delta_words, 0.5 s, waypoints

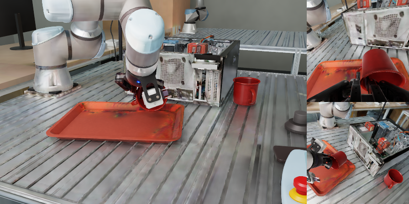R -45 264 811, -9 68 73, 99 17 -3, 14. Camera 352, 0 34 94, 100 0 0

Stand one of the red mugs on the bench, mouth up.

R left 19 up 32 away 41 tipnear 17 ccw 28 tipright 24 close 13
